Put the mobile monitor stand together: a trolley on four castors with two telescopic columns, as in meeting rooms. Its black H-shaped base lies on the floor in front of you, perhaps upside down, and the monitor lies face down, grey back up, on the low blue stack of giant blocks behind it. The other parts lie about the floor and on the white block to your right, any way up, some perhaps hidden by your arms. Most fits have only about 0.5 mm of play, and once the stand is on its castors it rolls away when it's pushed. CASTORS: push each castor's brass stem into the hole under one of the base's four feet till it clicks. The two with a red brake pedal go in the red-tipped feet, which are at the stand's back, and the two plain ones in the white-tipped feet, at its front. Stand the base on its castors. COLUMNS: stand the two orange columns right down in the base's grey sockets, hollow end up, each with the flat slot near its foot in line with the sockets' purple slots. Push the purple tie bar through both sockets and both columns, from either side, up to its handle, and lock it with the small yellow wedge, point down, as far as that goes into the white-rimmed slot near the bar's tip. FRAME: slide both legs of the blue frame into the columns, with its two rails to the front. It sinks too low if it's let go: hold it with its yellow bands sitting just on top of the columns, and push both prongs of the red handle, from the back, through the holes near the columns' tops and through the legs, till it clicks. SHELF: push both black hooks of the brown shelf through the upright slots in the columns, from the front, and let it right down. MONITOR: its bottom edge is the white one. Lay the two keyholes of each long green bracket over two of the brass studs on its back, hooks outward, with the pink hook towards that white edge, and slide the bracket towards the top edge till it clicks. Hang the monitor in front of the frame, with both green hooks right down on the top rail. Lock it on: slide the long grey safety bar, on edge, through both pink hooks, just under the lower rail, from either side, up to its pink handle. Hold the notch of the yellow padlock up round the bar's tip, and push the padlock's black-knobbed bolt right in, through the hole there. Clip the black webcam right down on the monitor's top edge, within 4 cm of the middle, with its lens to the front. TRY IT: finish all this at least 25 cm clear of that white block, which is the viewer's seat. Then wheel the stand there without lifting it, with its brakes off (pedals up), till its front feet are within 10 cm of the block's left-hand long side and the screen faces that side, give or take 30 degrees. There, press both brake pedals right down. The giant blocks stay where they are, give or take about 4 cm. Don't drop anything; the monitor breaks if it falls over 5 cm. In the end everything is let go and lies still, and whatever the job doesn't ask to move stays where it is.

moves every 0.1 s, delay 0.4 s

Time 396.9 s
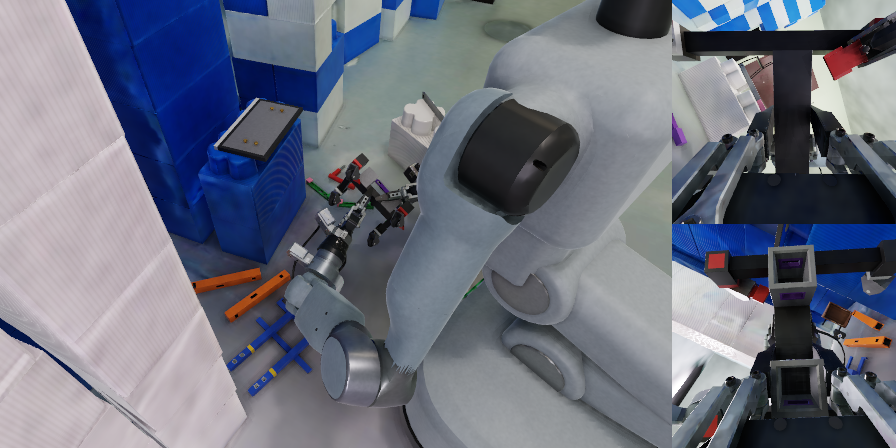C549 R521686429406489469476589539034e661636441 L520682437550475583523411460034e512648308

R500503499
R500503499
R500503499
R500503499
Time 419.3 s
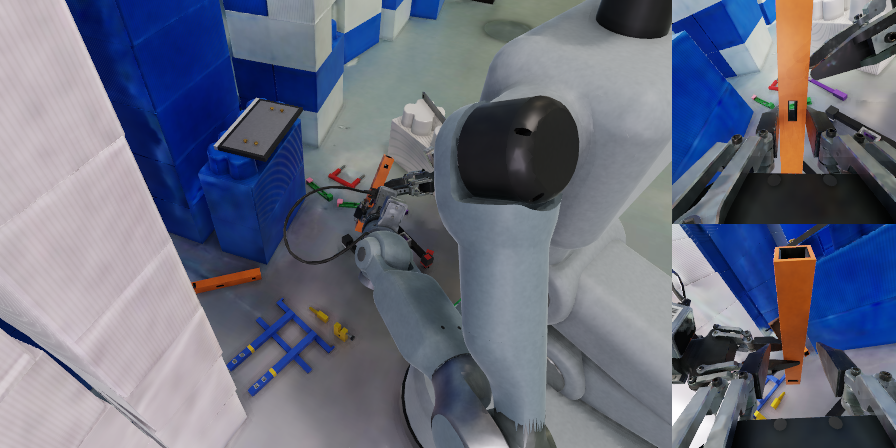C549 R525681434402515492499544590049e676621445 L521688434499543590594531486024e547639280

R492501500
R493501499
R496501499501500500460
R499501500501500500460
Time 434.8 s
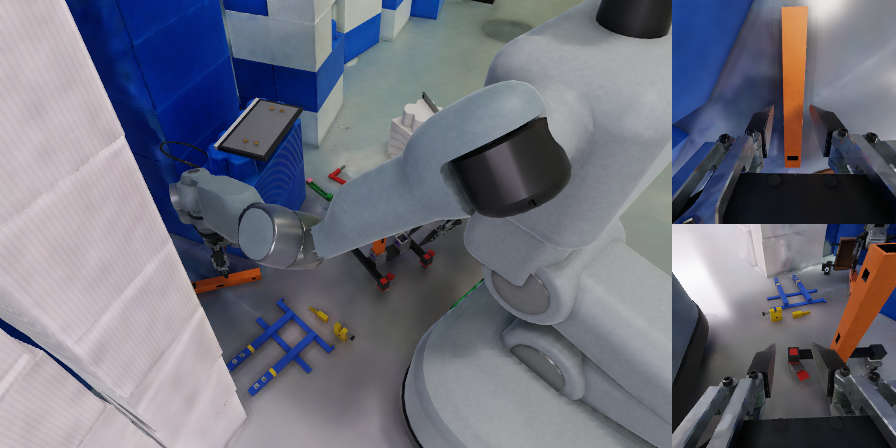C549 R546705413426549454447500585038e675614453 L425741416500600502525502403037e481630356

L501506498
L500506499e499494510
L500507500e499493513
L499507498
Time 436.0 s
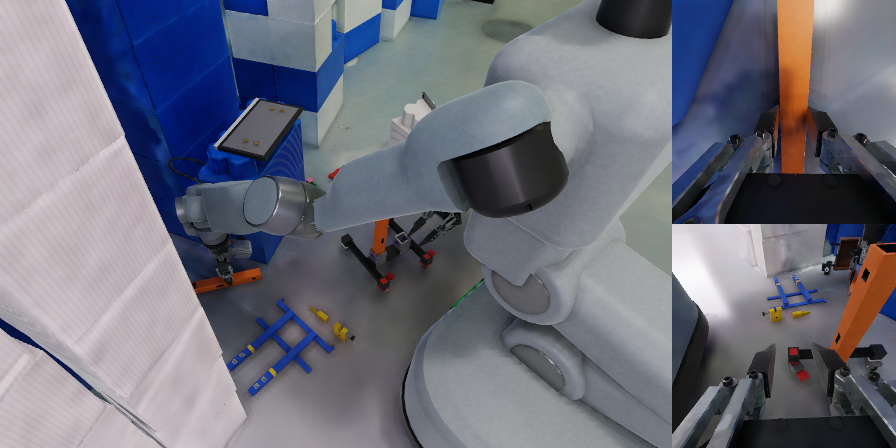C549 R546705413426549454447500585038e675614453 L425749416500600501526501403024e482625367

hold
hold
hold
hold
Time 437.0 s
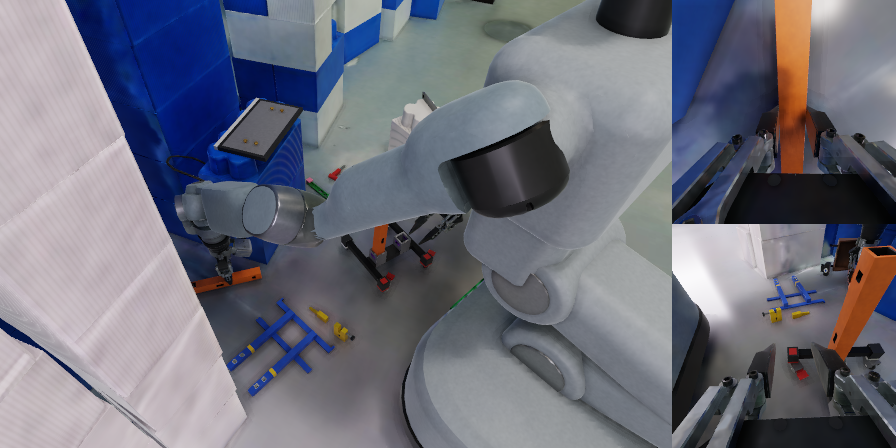C549 R548703417426549455448500585038e677611454 L426746413500600500527499404024e482628359

R511484531502502501500 L527487498508493498490
R510484531 L531487500509492497490
R510484531501501502500 L531489495509491496490
R510485533502502502500 L532488497509491496490e511506456
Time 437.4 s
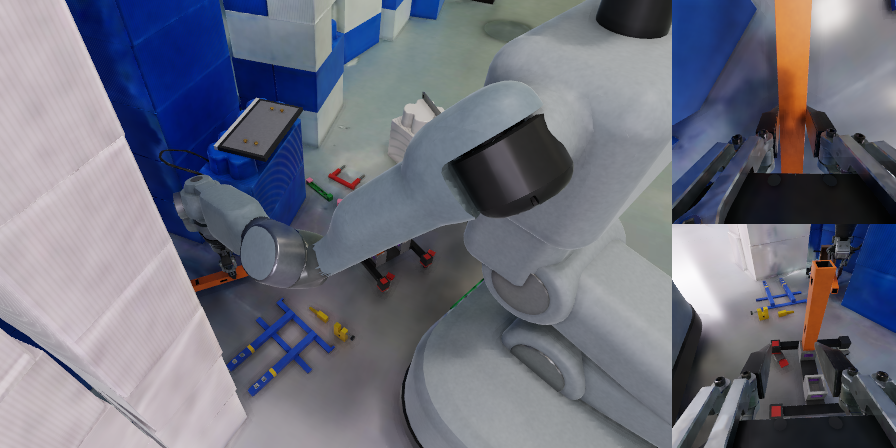C549 R553697429423548458451498587047e680602456 L432739413503600507535505406024e483635343

R512487534502502501500 L532487497509492497490e511503456
R510486533502502501500 L532488497509493498490
R508487534502502501500 L535488499509493497490
R506487534502502501500 L535487499509493496490
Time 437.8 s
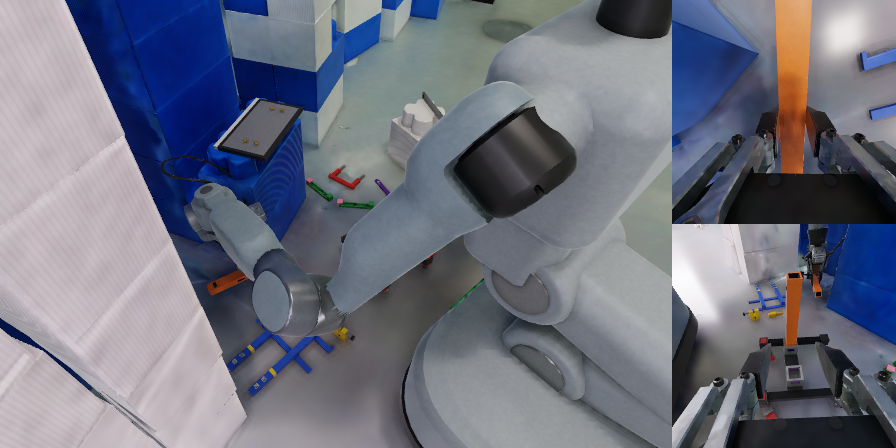C549 R558690441421547460453496588047e683593458 L445734413507598520548515413024e489640327

R505487535502503501500 L535486500510493496490
R503492522e503498498 L521492499506496498490
R495497519e500508497 L521491501505497498490
R489499520 L526486505508496497490
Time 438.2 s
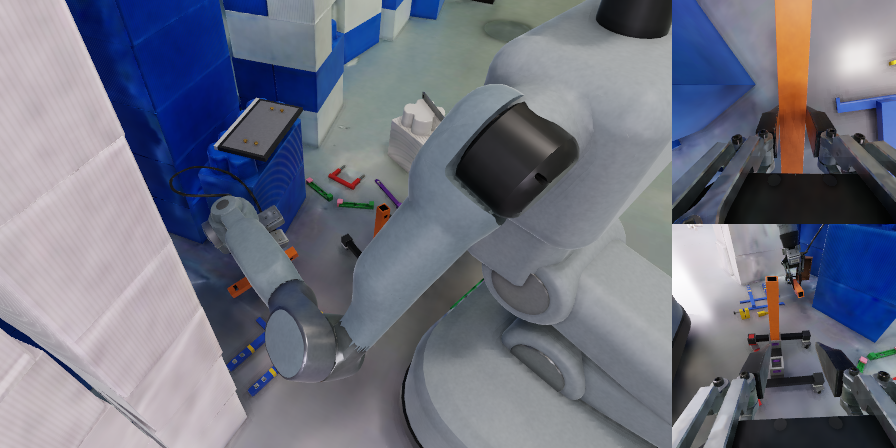C549 R561684454420546463455494589047e684588459 L459730413509594533557523421024e495641312

R485496527501502502500 L535486504509496495490
R490496520 L524491502505497497490
R496499508 L522490506504499497490
R499500502 L526486511506499496490
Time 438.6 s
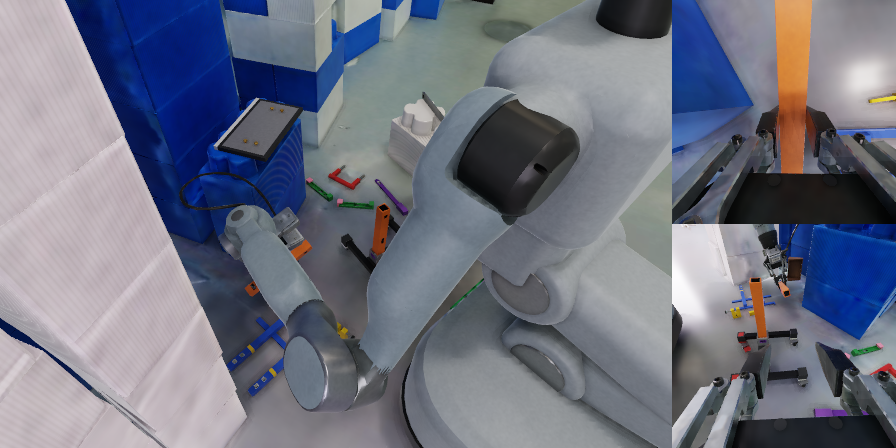C549 R560682462419546464456493590047e684588459 L469725413510590543563528427024e502642304

L533484513507499495490
L522490507505500497490e506499492
L520489510504501497490e501499497
L524487514503503496490
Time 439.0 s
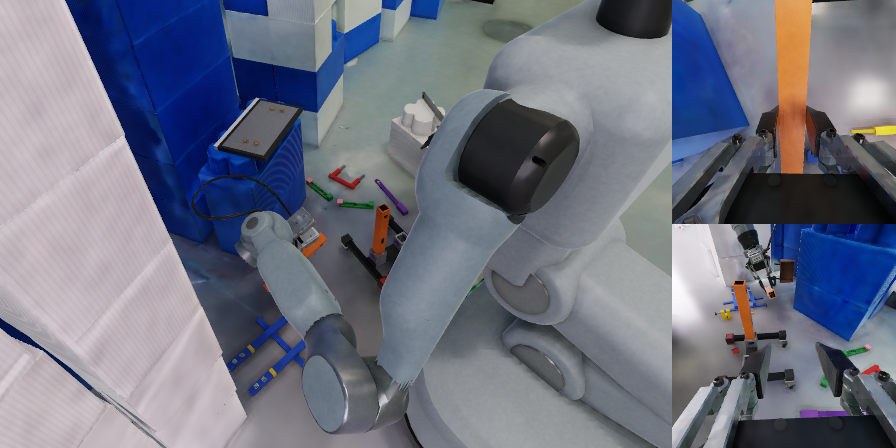C549 R558681467418545466458492590047e683591459 L479721416514585551566530431024e507643298

L531483519504504494490
L519488513503502496490
L517488514503503496490
L523485519502506494490
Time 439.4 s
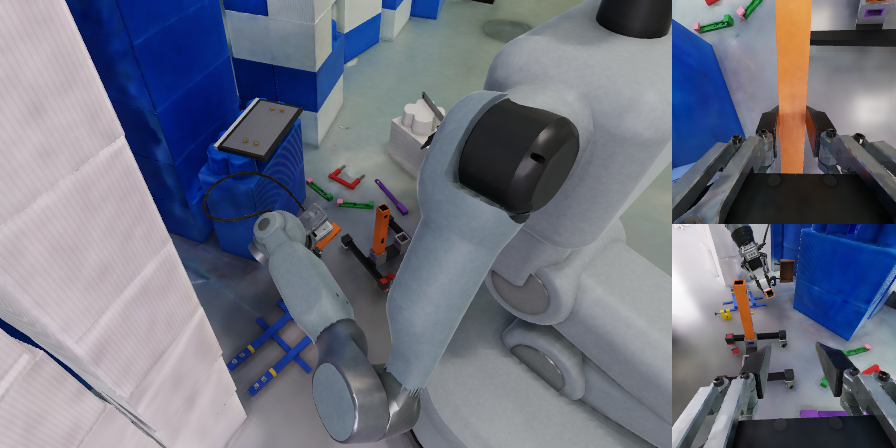C549 R558681467418545466458492590047e683591459 L489716420519581555567531432024e510643297

L527482524503507493490
L515488517502504496490
L515489515501504496490
L521485519501506493490
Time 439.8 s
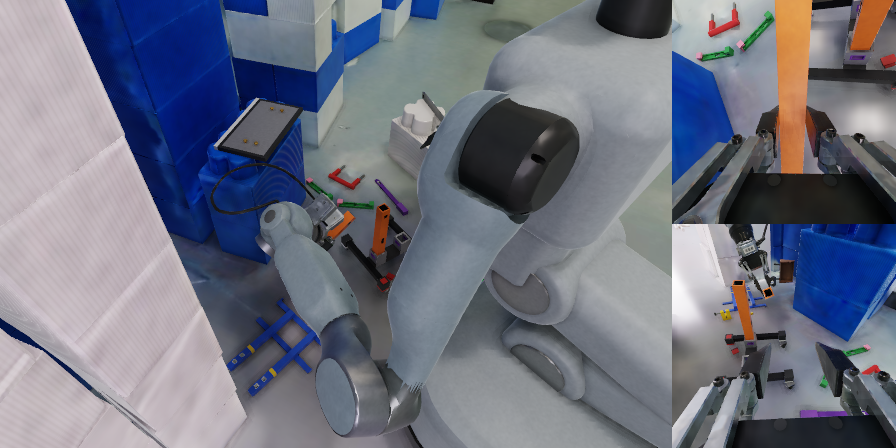C549 R558681467418545466458491590047e683591459 L498711426528577557565528429024e510645300

L525481525502507492490
L515489516502504495490
L516489515502504494490e487498513
L522486518501506491490e483497517
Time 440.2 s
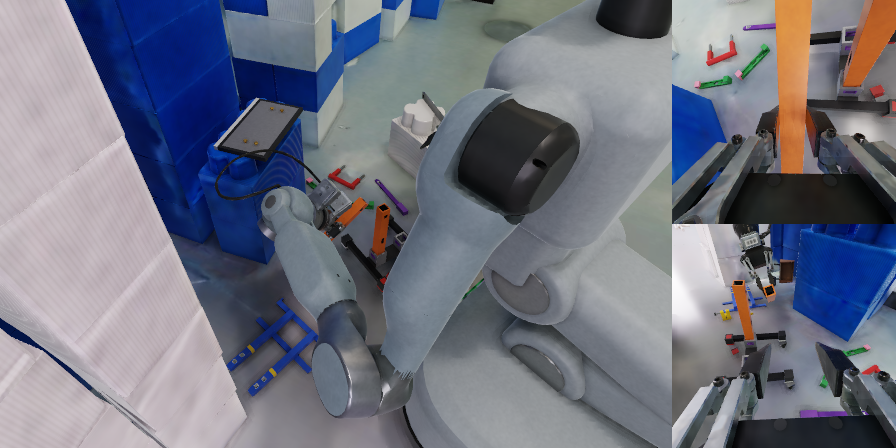C549 R558681467418545466458491590047e683591459 L506705433539573556562524425024e508646307

L522483522502507491490
L514490514501504495490
L517490513502504493490
L523486516503505490490e490498516
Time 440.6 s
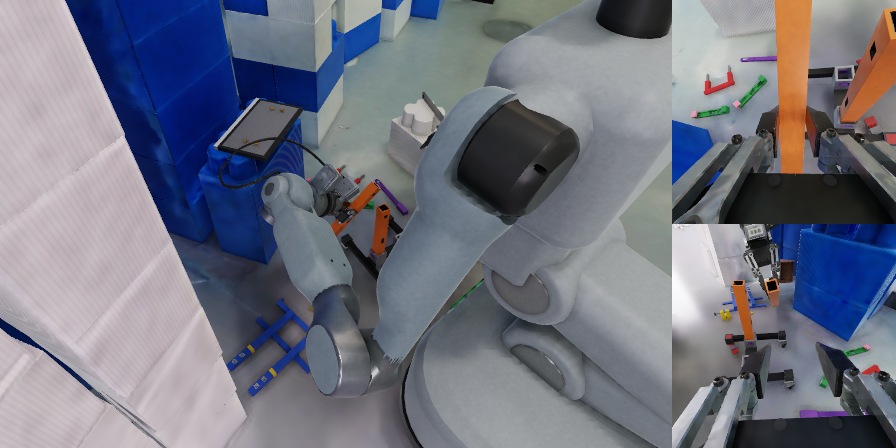C549 R558681467418545466458491590047e683591459 L514699440550567554558520421024e506647314

L525484519504505489490e487496517
L524487516504505489490
L527487517505505487490
L523489514504504489490
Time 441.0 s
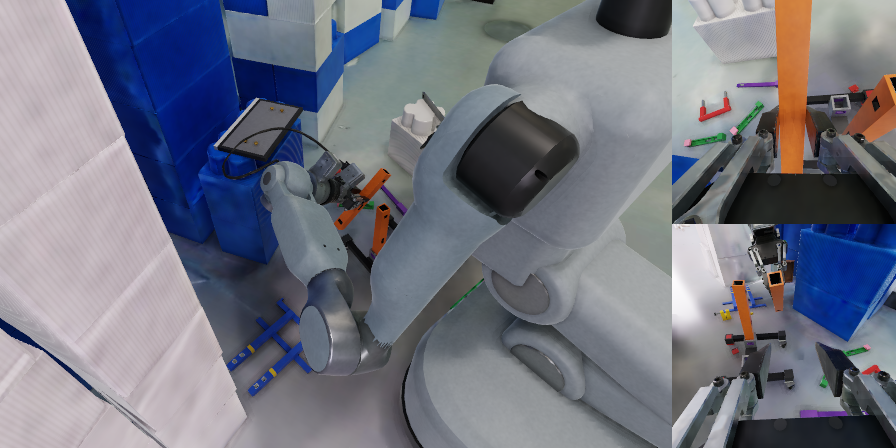C549 R558681467418545466458491590047e683591459 L523693446562558553555516418024e503648322

L522490514504504489490e495498515
L526488515506505486490e493497518
L519495509503504491490
L516497508503503491490
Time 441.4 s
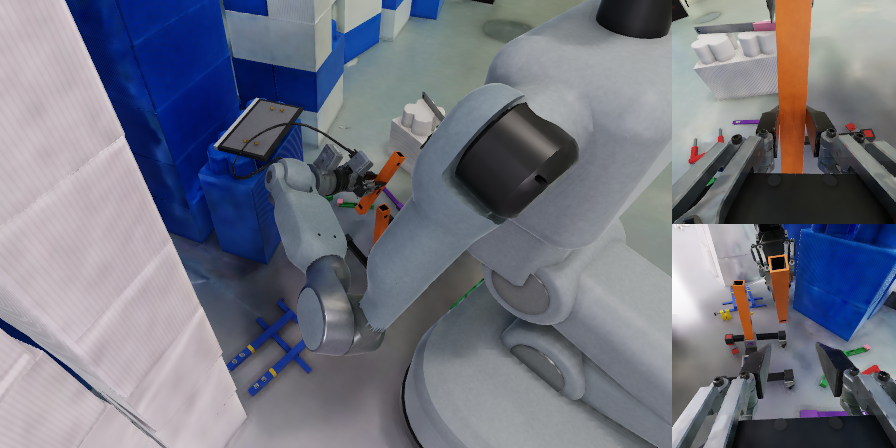C549 R558681467418545466458491590047e683591459 L532687453574544551551513415024e502648329

L517492511505503490490
L517494511504503490490e494496517
L510496507502502494490e485492510
L507502504501503496490
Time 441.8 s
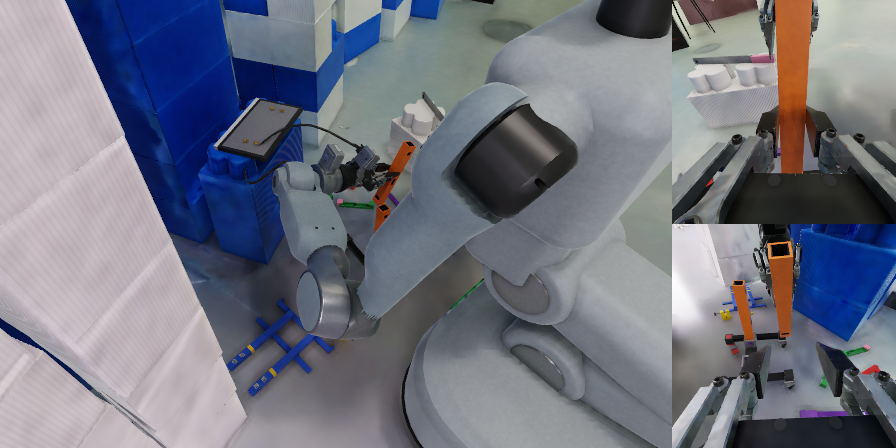C549 R558681467418545466458491590047e683591459 L541683457582528549548512413024e501648335

L508499504502503495490
L508498506501502495490e494495512
L506497505501501495490e489493509
L505500503501502497490
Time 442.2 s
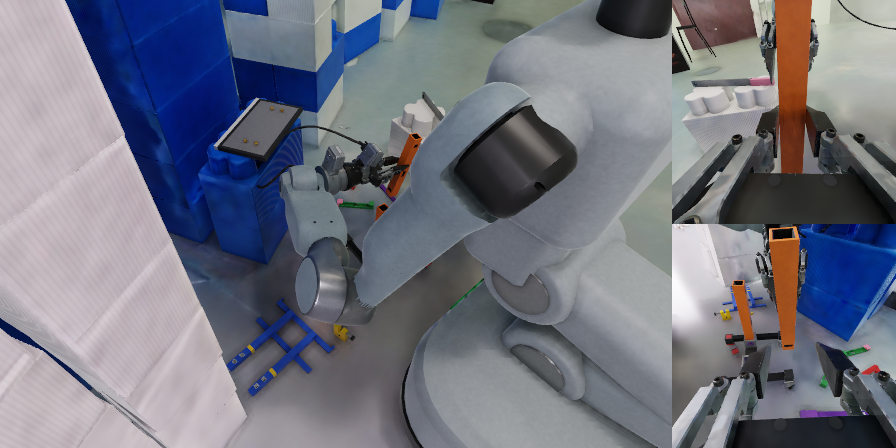C549 R558681467418545466458491590047e683591459 L546680460587516547546511412024e500647341

L506501502501502497490
L507498505501502496490
L505498504501501497490e491494509
L502499502e489493504
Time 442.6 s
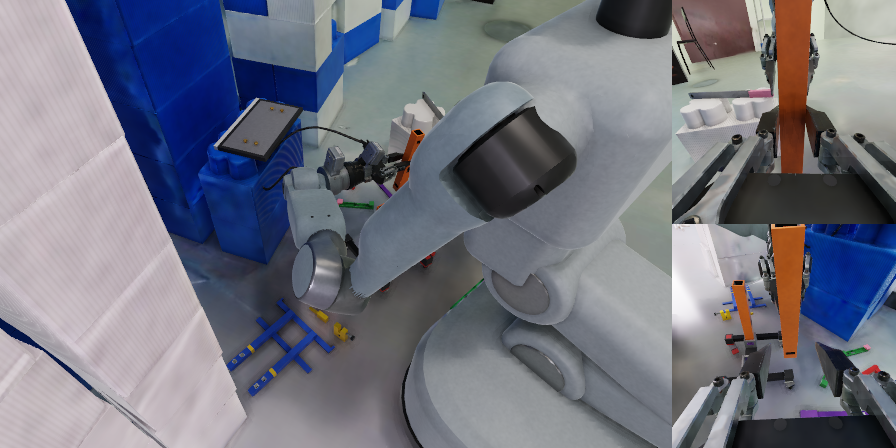C549 R558681467418545466458491590047e683591459 L549679462589509545545510411024e499645345

L500504498
hold
hold
hold
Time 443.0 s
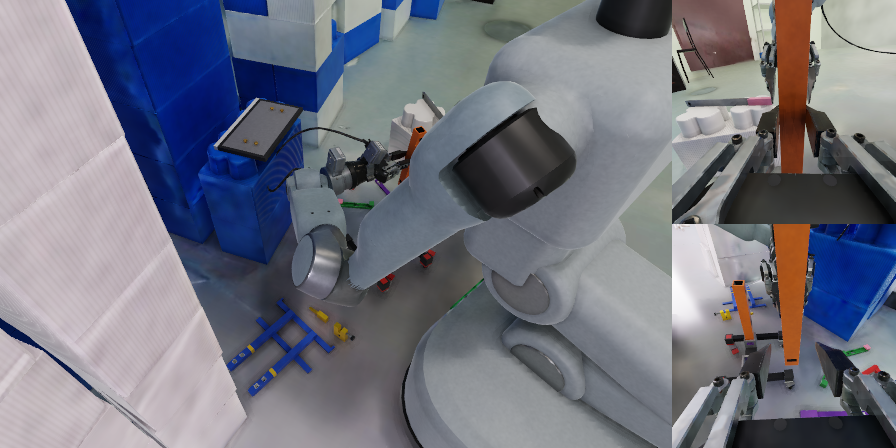C549 R558681467418545466458491590047e683591459 L551678463590505544544510411024e498645348

hold
R491506495499500501500
R483510491
R485509491499499502500
R488507495
R490507496
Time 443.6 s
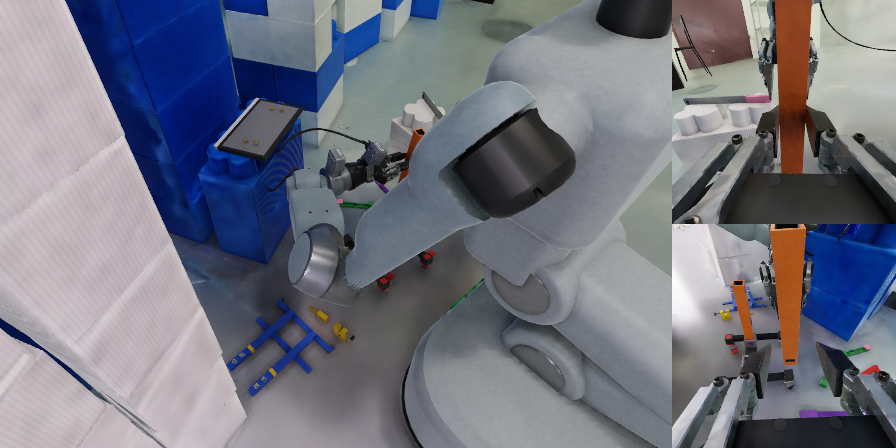C549 R557682467417545466458492590047e682593459 L551679463590505544543509410024e497644348

R491506495
R494504497
R495503497
R495503498
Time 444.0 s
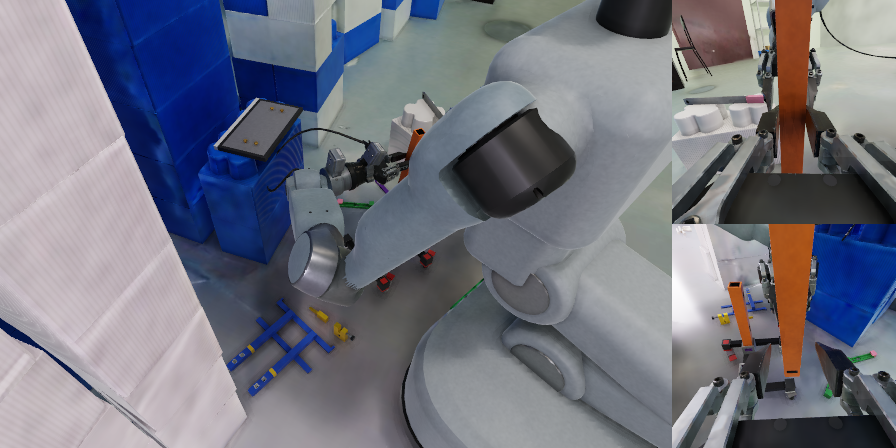C549 R551685464417543465457492590047e680599459 L551678463590505544544509410024e497644348

R494504497
R494504497
R494504497
R497503498500500500460
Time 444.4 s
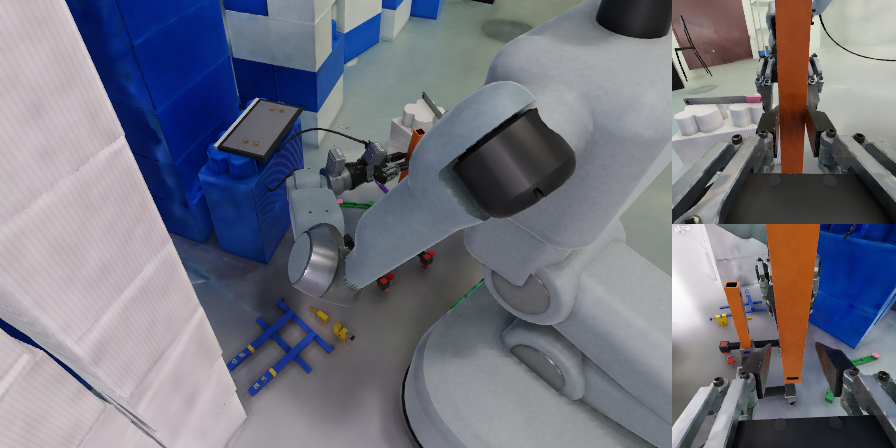C549 R548686463417543465457492590047e679602458 L551678463590505544544509410024e497644348

R499501499500500500460
R501501500500500500465
R501501500500500500477
R501501500500500500477
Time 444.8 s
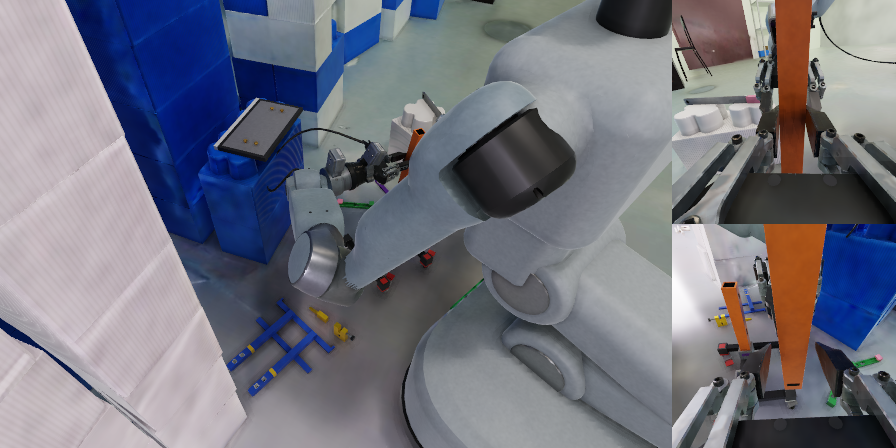C549 R546687461417543464457492590036e678604458 L551678463590505544544509410024e497644348

R500501500500500500477
hold
hold
hold
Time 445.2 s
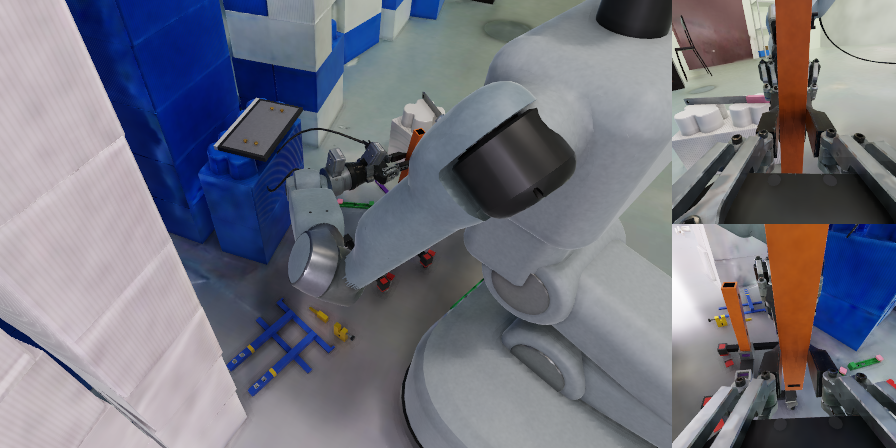C549 R546687461417543464457492590024e677604458 L551679463590505544544509410024e497644348

hold
L500499500500500500521
L500499500500500500521
L500500500500500500518
L499501500500500500506
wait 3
L488500494
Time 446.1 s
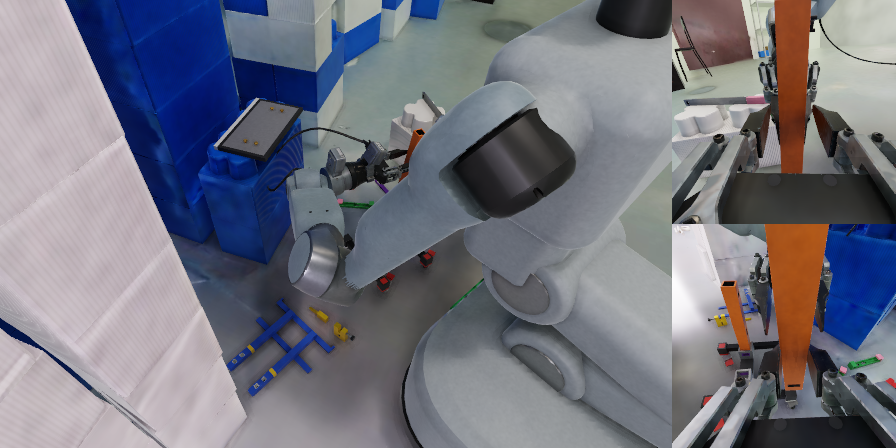C549 R546688462417543465457492590024e677604458 L551678463590505544543510410043e497644348

L477499489
L469501487
L470500487e481489492
L475500488496492501500e480490471
L481502488492486502500
